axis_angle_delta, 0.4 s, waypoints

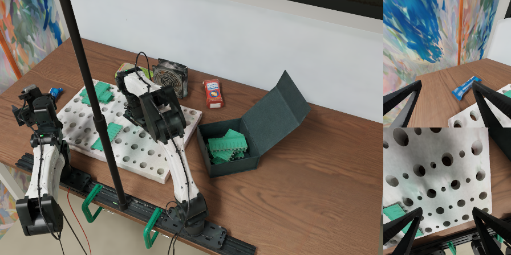R 254 54 108, 7 -12 -99, -31 -95 9, 90. L 121 445 207, 36 93 -6, 93 -36 -6, 91. Camera -445 -429 1050, 61 26 -75, 40 -92 1

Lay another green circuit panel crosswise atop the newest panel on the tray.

right position: 5.4 -16.5 1.3; rotation: 0.08 -0.02 -1.00 24.4; gripper: 8.5
left position: 0.0 0.0 0.0; rotation: 0.29 -0.77 -0.57 0.1; gripper: 9.1
